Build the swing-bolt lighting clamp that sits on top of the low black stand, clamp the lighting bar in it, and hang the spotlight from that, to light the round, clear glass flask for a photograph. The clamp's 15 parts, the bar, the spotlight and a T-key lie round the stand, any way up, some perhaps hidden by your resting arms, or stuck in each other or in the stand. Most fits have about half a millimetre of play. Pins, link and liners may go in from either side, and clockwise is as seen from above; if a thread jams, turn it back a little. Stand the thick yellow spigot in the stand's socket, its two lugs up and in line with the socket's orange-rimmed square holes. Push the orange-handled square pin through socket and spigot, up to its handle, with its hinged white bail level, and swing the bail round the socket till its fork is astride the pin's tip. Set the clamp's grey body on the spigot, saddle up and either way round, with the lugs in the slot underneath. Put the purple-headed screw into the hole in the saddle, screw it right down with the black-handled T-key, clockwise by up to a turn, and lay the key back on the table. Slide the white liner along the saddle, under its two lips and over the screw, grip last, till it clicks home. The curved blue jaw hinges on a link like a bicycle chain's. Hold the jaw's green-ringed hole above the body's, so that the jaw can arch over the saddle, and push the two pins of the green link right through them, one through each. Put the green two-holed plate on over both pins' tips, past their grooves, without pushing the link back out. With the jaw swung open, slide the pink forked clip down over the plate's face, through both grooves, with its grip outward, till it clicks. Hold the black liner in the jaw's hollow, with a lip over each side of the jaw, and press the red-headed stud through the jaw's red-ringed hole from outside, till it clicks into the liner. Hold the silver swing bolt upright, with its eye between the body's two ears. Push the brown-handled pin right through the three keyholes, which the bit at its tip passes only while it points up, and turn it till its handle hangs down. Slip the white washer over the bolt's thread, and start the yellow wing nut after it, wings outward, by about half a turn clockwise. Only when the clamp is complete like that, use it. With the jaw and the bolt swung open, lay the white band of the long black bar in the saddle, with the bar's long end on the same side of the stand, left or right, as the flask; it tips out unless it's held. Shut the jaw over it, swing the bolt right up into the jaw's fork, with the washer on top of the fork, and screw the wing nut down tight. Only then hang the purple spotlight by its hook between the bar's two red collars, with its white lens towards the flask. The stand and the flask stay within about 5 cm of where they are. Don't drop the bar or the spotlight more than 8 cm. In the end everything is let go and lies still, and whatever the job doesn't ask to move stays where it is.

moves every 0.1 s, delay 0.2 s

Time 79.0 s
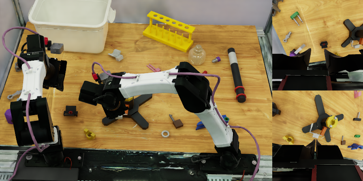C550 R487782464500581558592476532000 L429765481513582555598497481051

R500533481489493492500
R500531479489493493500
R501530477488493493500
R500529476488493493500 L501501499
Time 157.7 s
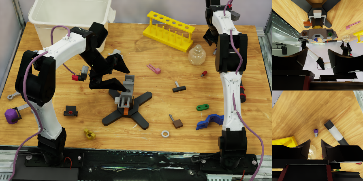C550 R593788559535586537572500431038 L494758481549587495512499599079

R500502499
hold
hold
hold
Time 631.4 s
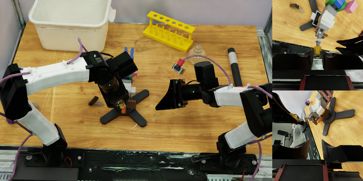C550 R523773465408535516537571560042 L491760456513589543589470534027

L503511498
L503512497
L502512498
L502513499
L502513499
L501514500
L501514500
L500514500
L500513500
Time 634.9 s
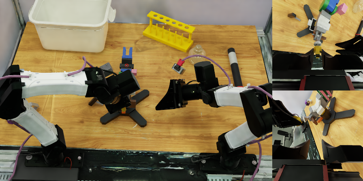C550 R523773465408535516537571560042 L493764457514576564589462526027

hold
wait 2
L499501501501509511490
L498502501503520523490
L499502501504530534490
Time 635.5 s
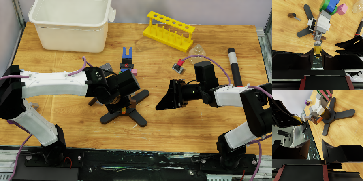C550 R523773465408535516537571560042 L493764457514576564589462526027

L498499500504537539490
L497500500504540542490
L495501501504541543490
L495502501504541544490
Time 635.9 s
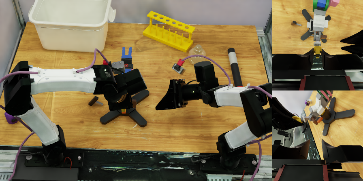C550 R523773465408535516537571560042 L493764458508578563600496492027

L495502501504541544490
L495502501504541544490
L495501500503541544490
L496501501502540545490
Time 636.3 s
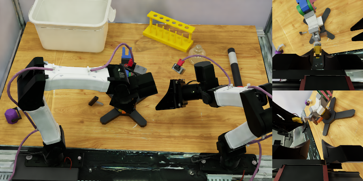C550 R523773465408535516537571560042 L492764458502577564587530461027

L496501501502540545490
L496501501502540544490
L497501501502539544490
L499501501501539543490
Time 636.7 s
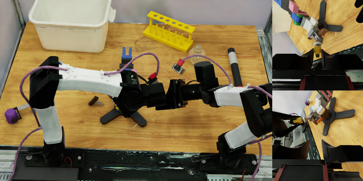C550 R523773465408535516537571560042 L491764458496573568546562436027

L499501501502539543490
L499501501501539543490
L499502501501539543490
L501502500501539543490
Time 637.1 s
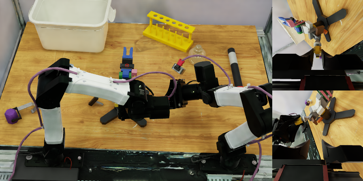C550 R523773465408535516537571560042 L490764459493569572493572431027

L502502500501540543490
L503502500501539543490
L503502500501539542490
L503502500500539542490
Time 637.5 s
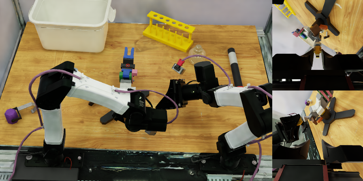C550 R523773465408535516537571560042 L490764459494562578436557449027

L502502500499538542490
L503503500498527530490
L504503499497517520490
L504503499497508510490
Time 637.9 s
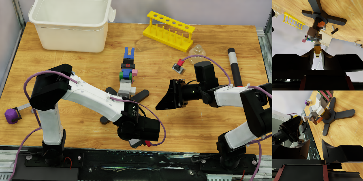C550 R523773465408535516537571560042 L490763460498559581409532474027

L502503499497504505490
L501503499497502503490
L501503499497502502490
L501503499497501501490
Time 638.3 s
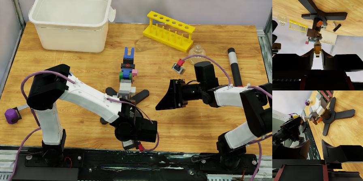C550 R523773465408535516537571560042 L491763460498559581405524480027

L501503499497501501490
L501503499497500500490
L501503499497500500490
L500497500500500500490
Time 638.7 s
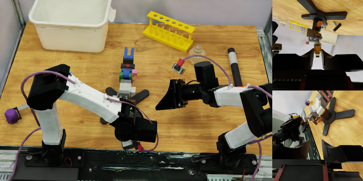C550 R523773465408535516537571560042 L491763460498559581405523481027

L500490501504501499490
L500491501503501499490
L501491501503500499490
L501491501503500499490
L501491501503500499490
L501491501
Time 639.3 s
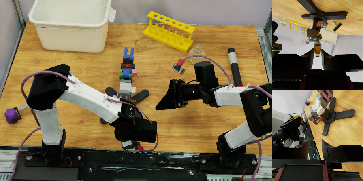C550 R523773465408535516537571560042 L491763460498558581405523481027

L501491501
L501494501501500499490
L501498501
L500501501499499499490
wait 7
L500501501499499499516
L500501501499499499516
L500501501499499499515
L501501499
L502501497
L502501497
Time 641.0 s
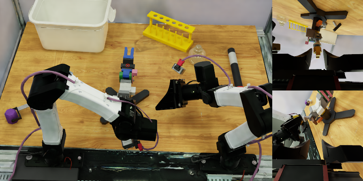C550 R523773465408535516537571560042 L491763461497558581405524480042

L502501497
L502501497
L502501498
L501501498
L501501498
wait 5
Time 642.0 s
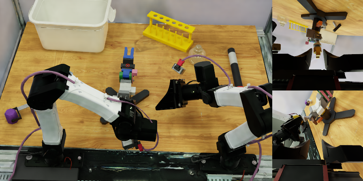C550 R523773465408535516537571560042 L491764460498559581405524480042

R513501507501504497511 L500495495
R527503514503509494511 L500490490
R534504518504511492508 L499488487
R539504519506512490500 L495485484
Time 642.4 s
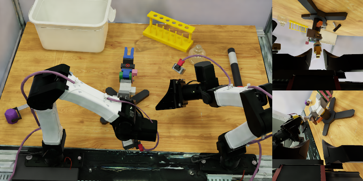C550 R527773467409537521541569559053 L492762459500559581405526480042

R540506518505512488500 L491483482500499503500
R539509516504512487500 L490482482500499504500
R541510516504512487500 L490487489501499504500
R542511516504512486500 L489493496501498505500
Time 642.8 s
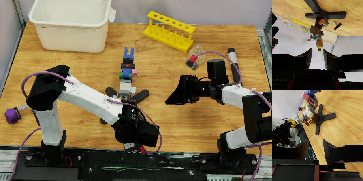C550 R537773474415541533553563557053 L493758453502560580406527482042

R541510516504512487500 L490498501501498505500
R541509517504512487500 L492499502501498504500
R542508517504512486500 L495500502501499503500
R540507517504512487500 L496500502
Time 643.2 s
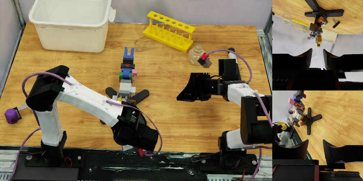C550 R550776480426549547568554550053 L491756451500559581405526481042

R542507518504513487500 L497500502
R543508518504513487500 L498500501
R541508517503513487500 L498500501
R542508519504513487500
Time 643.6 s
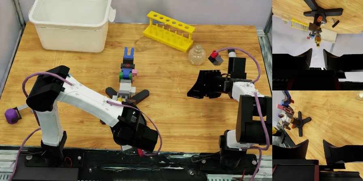C550 R561777486437552558578545544053 L491756452499559581405524481042

R544508520504513486500
R543506521505513487500
R545504524506513486500
R546502526507514486500
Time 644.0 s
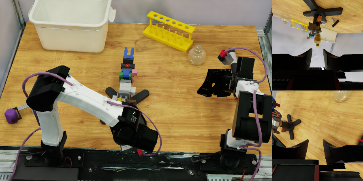C550 R573780490451557566587536534053 L491756452499559581405524481042

R544501525507513486500
R546500526508514486500
R548499526508514485500
R543498524507513487500
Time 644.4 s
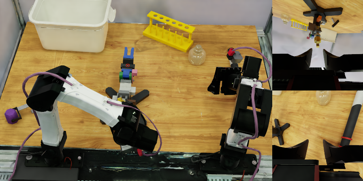C550 R583782496465558573594526524053 L491756452499559581405524481042

R545498525508513487500
R545497525508514486500
R537496520507511488500
R537495520507511488500
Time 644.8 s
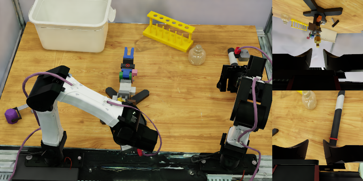C550 R594784502479558579598516514053 L491756452499559581405524481042

R535493520507510489500
R532494518506509490500
R530494516505509491500
R527494514505508491500
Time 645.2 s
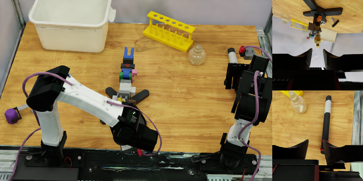C550 R603785507491556582600508505053 L491756452499559581405524481042

R527493513505508492500
R523494510504507493500
R518496509504505494500
R514499509503504495500
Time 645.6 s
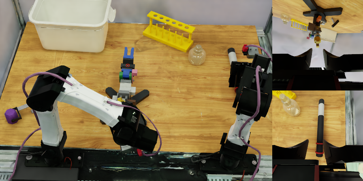C550 R607785509498554584600504500053 L490756452498559581405524481042

R511502509503503496500
R510503508502503496500
R508503508502503496500
R507501507502502496500
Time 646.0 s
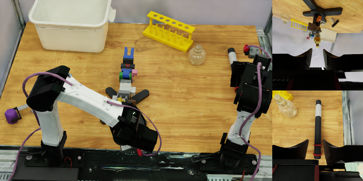C550 R609787511499554584600503499053 L490756452498559581405524481042

R506499505502502497500
R506498504502502497500
R505497503502502497500
R505498502501502498500
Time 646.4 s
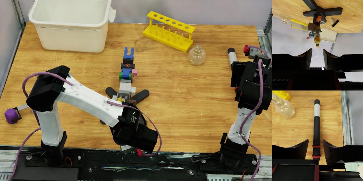C550 R610787512501553585600502498053 L490756452498559581405524481042

R505499502
R503499501
R503499501
R502499501
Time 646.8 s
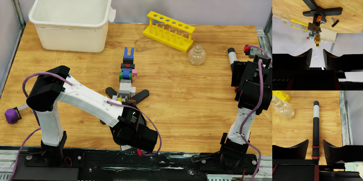C550 R610787512502553585600501497053 L490756452498559581405524481042

R501498501
hold
hold
R499507505
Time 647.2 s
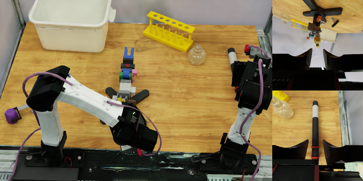C550 R611787512503553585600500496053 L490756452498559581405524481042

R498513508
R498517510
R497515509501499500500
R499508509
R500505508
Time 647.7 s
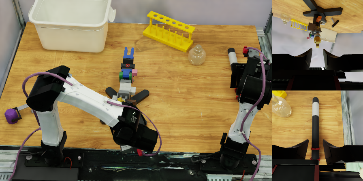C550 R610793514502554584600500497053 L490756452498559581405524481042

R499505507
R498506506
R498506506
R499506506
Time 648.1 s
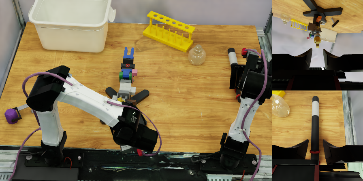C550 R611795516502553585600499498053 L490756452498559581405524481042

R499503505
R499501504
R499498503
R499498502
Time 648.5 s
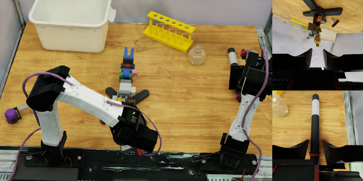C550 R611797517503553585600499498053 L490756452498559581405524481042

R498499501
R498500501
R498500500
hold
R499501500500500501460
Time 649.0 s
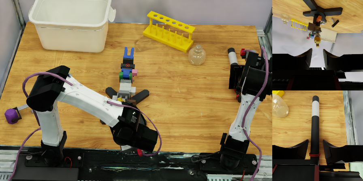C550 R610796517502552585600499498053 L490756452498559581405524481042

R499501500500500500460
R499501500500500500460
R500501499500500500469
R500501499500500500469
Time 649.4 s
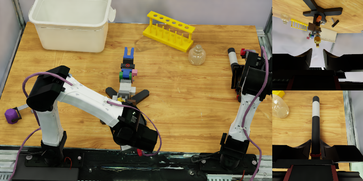C550 R610796517502552585600499498032 L490756452498559581405524481042

R500501499500500500469
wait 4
R499481499
R499460499
R499461498
R500465501
R501479503
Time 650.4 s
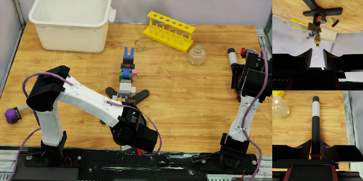C550 R610792516502553585600500497032 L490756452498559581405524481042

R500493500
R500493501
R501490503
R502487506503500499490
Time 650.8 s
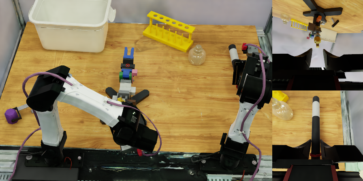C550 R610790516502555584600500497032 L490756452498559581405524481042

R502488505503500499490
R502490504503500499490
R501495502
hold
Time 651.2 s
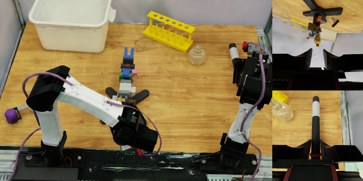C550 R610787517502553585600500497032 L490756452498559581405524481042

hold
hold
R494488497501497499490 L500500500500500500516
R489473495501494498490 L500500500500500500516
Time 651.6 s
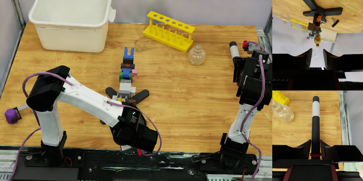C550 R610786517502552585600499497032 L490756452498559581405524481042

R486467494502493498490 L500500500500500500512
R479462493503489497490
R473467491502486497490
R471478488499485497490
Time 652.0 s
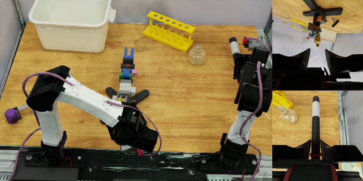C550 R608776516501548588600497500032 L490756452498559581405524481057

R467480485499483496490
R465479485499482496490
R468482486499483496490
R466480486501482495490
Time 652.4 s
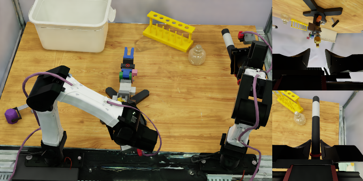C550 R600767513492546589599494512032 L490756452498559581405524481057

R465480486501481495490
R469486487500483496490
R467484486501481495490 L497495503497496493500
R465483485502480495490 L494490505495493487500
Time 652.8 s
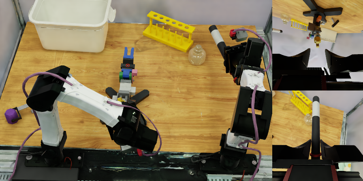C550 R590758509480543588595489528032 L490756452498559581405524481057

R470488487501483495490 L494489505495493486500
R466485486502482495490 L493487504494491482500
R465484486502481494490 L494488503492490479500
R472490488501484495490 L496492502492491483500
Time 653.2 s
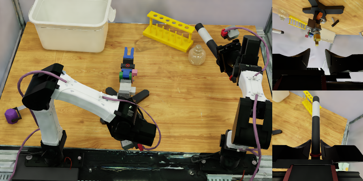C550 R581752506469541586590483541032 L488752454500560580410534475057

R468488486502482495490 L496491502491490480500
R467488485502481495490 L497490502490489478500
R472493488501484496490 L500492500491491481500
R467490486502482495490 L499490501490490478500
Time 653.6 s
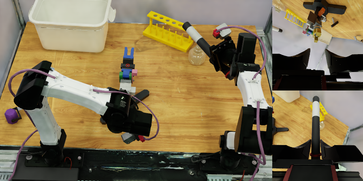C550 R574748503460540583583478551032 L485750456502563578417544466057

R466489485502481494490 L499490501490490477500
R460488483503478493490 L498489504488487474500
R457486481504476493490 L498487505488486472500
R458488481505477493490 L500487506488486471500
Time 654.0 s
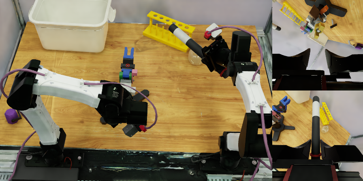C550 R563743499448539576573473563032 L481747459504566575429555456057

R458491480504477493490 L501488505488486471500
R458493481504477493490 L503489506488486471500
R459494481504477492490 L505489507489485470500
R459497482504477492490 L508489509489485470500
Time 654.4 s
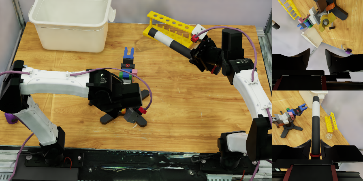C550 R550738493435538566556465575032 L477744462508570571450565442057

R459501483504477492490 L509489511490485470500
R459507484504478492490 L512489513490485469500
R460510484504478492490 L514488515491485469500
R459516484504478492490 L517488517492485469500
